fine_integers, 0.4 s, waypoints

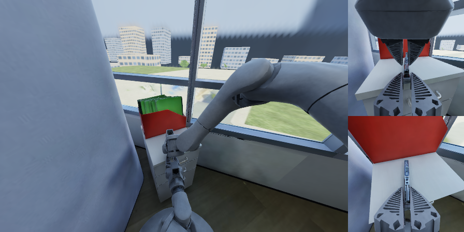R 536 56 50, 60 11 -79, 17 -98 0, 20. L 497 45 14, 96 18 -20, 18 -98 0, 26. Base. Camera 50 25 637, 84 0 -54, 0 -100 1
53561,5577,4997,-29070,-2535,-9971,2046,49718,4472,1382,-23431,-2125,-19064,2604,0,0,0

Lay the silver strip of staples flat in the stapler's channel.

53327,5599,4512,-29677,-2741,-8186,2152,49750,4498,1351,-23585,-2025,-18968,1549,-38,-20,7
